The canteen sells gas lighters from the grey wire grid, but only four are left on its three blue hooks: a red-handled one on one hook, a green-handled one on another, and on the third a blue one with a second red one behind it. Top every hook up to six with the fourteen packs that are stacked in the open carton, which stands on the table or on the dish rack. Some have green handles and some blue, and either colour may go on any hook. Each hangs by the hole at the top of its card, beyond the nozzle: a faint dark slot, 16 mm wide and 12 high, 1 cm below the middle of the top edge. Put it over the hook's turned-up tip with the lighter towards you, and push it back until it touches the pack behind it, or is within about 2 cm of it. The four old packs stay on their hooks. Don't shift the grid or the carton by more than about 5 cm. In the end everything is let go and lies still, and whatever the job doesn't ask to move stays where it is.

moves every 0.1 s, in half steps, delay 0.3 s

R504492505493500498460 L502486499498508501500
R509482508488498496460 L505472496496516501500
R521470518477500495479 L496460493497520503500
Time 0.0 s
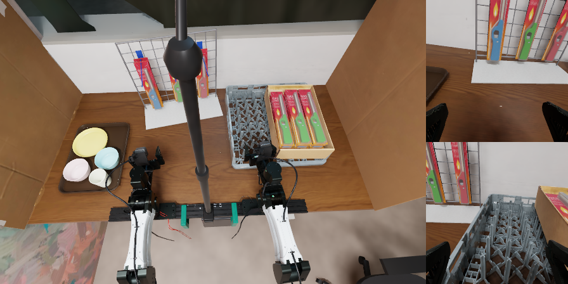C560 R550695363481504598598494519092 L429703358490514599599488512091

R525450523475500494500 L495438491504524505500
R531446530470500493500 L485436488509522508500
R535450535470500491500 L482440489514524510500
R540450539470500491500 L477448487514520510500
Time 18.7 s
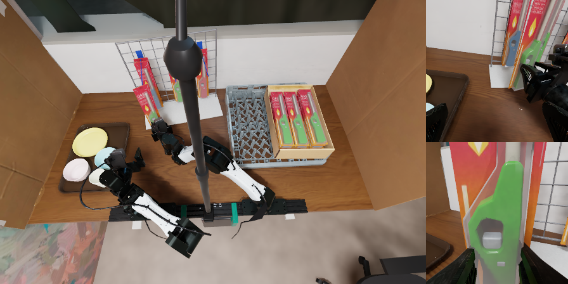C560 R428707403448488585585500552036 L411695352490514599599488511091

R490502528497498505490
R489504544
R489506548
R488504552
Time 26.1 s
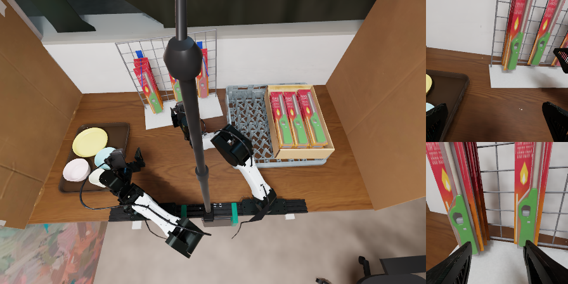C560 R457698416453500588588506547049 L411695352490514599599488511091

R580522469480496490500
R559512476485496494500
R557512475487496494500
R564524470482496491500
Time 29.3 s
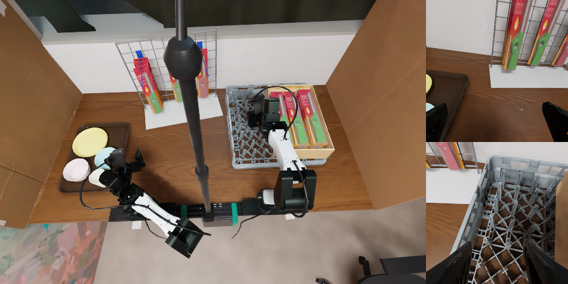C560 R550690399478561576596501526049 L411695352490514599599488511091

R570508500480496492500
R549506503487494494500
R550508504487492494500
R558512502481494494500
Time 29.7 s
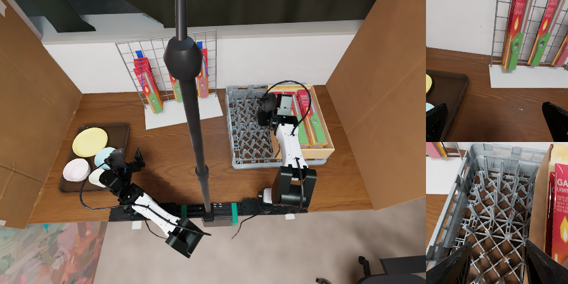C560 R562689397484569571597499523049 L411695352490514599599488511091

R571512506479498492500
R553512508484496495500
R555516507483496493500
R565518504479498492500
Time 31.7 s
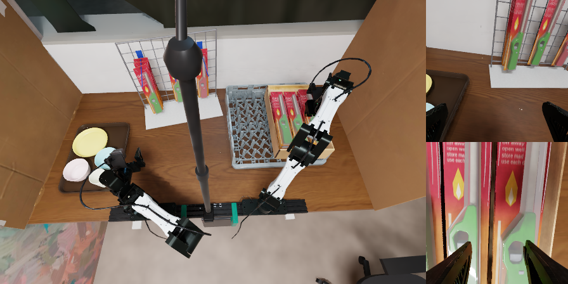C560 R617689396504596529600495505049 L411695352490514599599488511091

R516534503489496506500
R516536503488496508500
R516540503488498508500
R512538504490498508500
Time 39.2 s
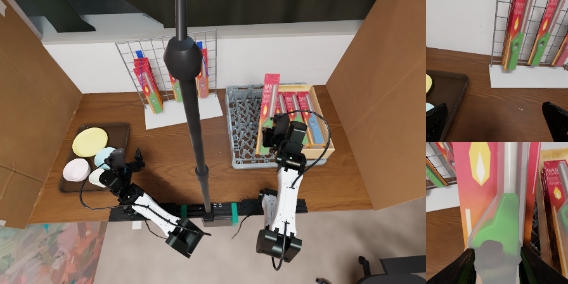C560 R557677369476546586597518517036 L411695352490514599599488511091

R451554531524510496490
R453556530523512494490
R453558528518514490490
R454562528515516487490
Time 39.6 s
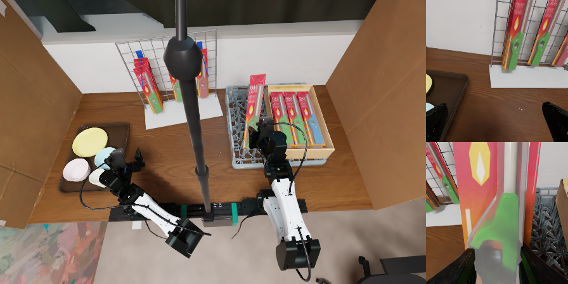C560 R543679374470522593595513528036 L411695352490514599599488511091

R454550526515518487490
R454540526515520487490
R451532525515520487490
R449530525512520485490
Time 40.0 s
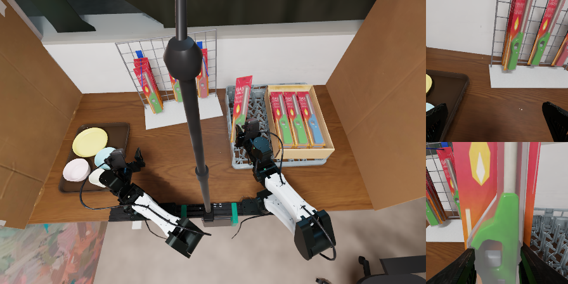C560 R530680378468504595595508531036 L411695352490514599599488511091

R466526520508518487490
R461520521509518489490
R449508523514518491490
R442514521511516490490
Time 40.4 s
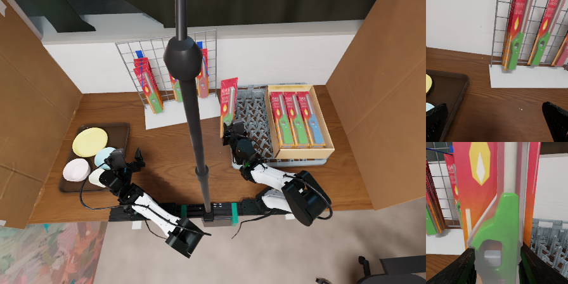C560 R518683383472496596596502528036 L411695352490514599599488511091

R443524519507516489490
R441522520508516491490
R433522520508514493490
R456520514504512492490
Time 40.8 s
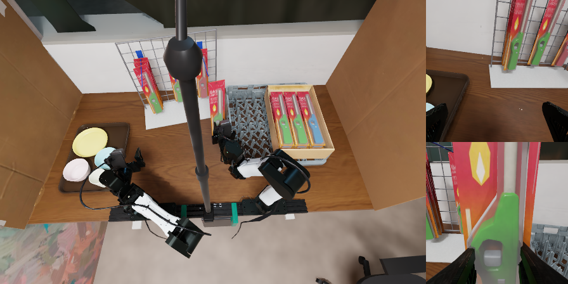C560 R507685386476489596597498524036 L411695352490514599599488511091

R456522513502510493490
R448520515505510496490
R427526516505508496490
R447528511502508493490
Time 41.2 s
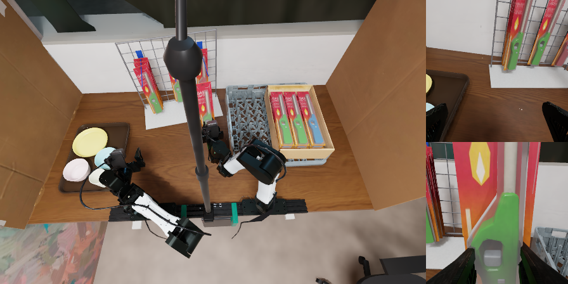C560 R496688389479486597598495520036 L411695352490514599599488512091

R449526511501506496490
R443524513501506497490
R427530514503504497490
R446528508501504496490
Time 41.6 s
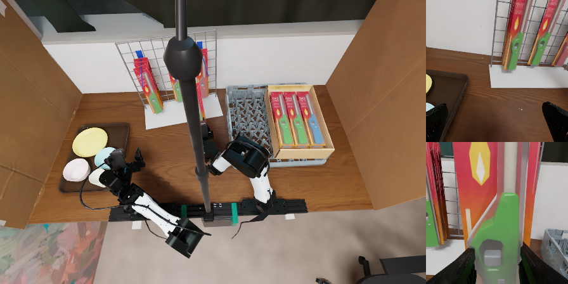C560 R485691392481484597598494518036 L411695352490514599599488512091

R447532507501504496490
R442532509503502495490
R426542512502500493490
R445538506502500493490
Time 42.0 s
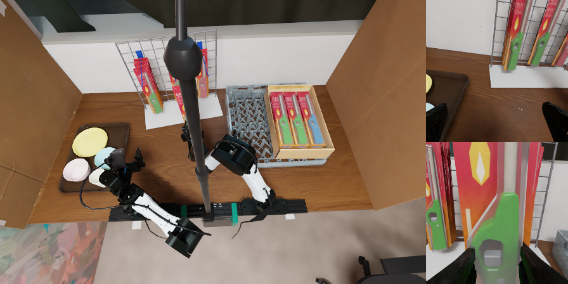C560 R475694395482482597598494517036 L411695352490514599599488512091

R444536502503500495490
R437538502503498495490
R423546502503496497490
R443540500503496495490
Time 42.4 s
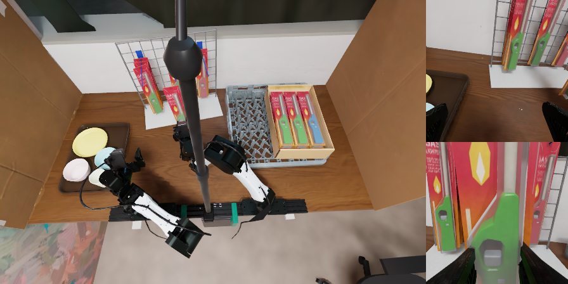C560 R464698397481481596598493518036 L411695352490514599599488512091

R441542494503494495490
R432540493501492496490
R418544489501488497490
R439538487501490496490
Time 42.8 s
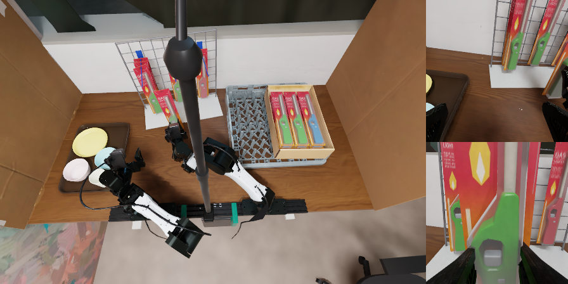C560 R454702398480478595598493519036 L411695352490514599599488512091

R448518488500492500490
R453502492497494505490
R453492492497494509490
R459496490497494509490
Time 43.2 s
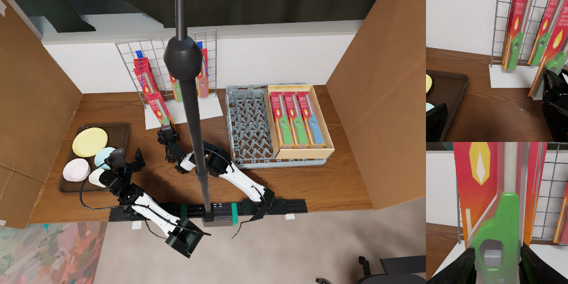C560 R443706398476478594597493523036 L411695352490514599599488512091

R468508492496496508490
R476516497495498504490
R481518500494500500490
R484516501494500500490
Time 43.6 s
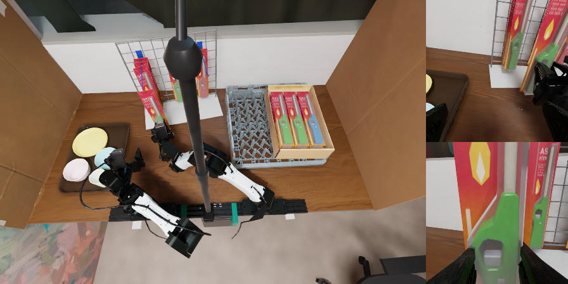C560 R436701398474477594597497526036 L411695352490514599599488512091

R484514501494500502490
R483514499494498502490
R483514499
R487518498
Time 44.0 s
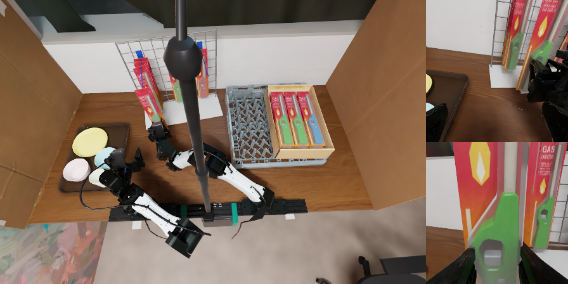C560 R433700399474479594596497526036 L411695352490514599599488512091

R491518497
R494524496
R494526496
R494526494
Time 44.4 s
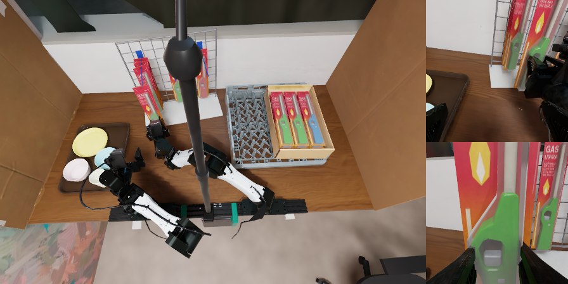C560 R432699399474480594596498527036 L411695352490514599599488512091

R494520494
R496510495
hold
hold
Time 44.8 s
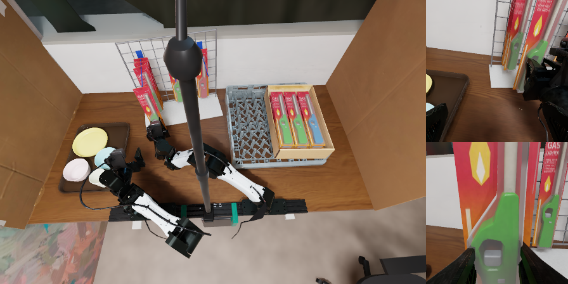C560 R431701399473481594596498527036 L411695352490514599599488512091

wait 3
R501498510
R501498521
R501500527499502498490
R501504527
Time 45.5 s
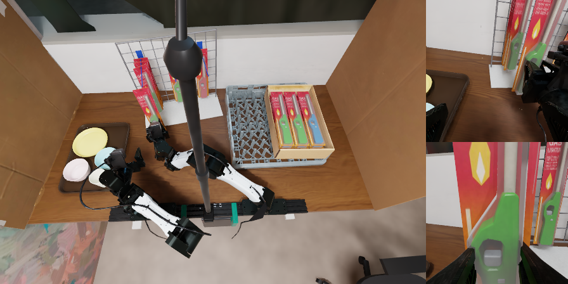C560 R431702399473481594596499527036 L411695352490514599599488512091

R504504524
R506504519
R504502513
R501502510
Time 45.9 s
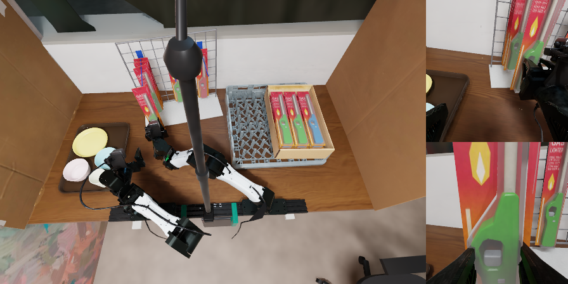C560 R429702400474481595596499527036 L411695352490514599599488512091

R501502508
R501502508
R503502508
R502502506
hold
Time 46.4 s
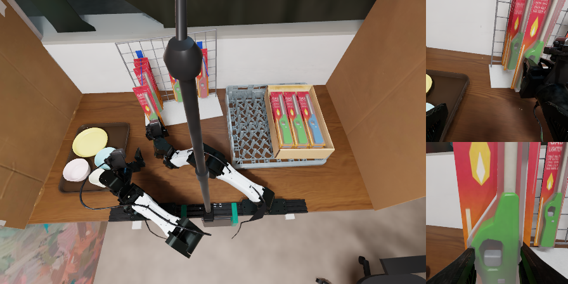C560 R430702401474481595597499526036 L411695352490514599599488512091

hold
hold
hold
hold
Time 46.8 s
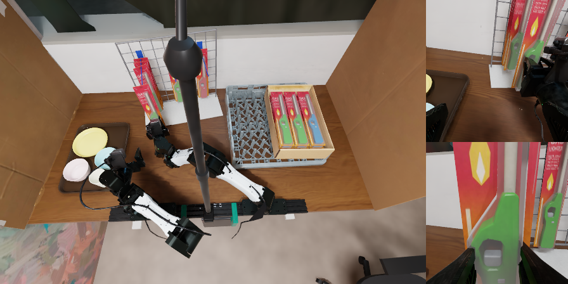C560 R430702402474481595596498527036 L411695352490514599599488512091

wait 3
R494504515
R491504530500498500490
R488502546
R492502559
R497502575
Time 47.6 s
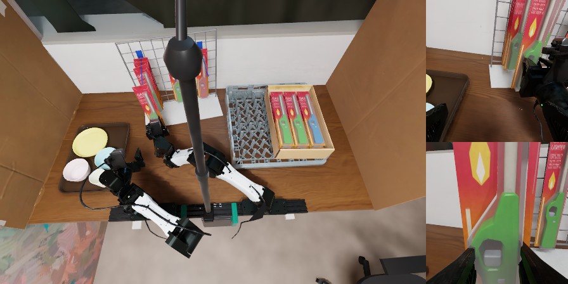C560 R429703403473481594596498527036 L411695352490514599599488512091

R500502582
R502502583
R504504577
R509508565
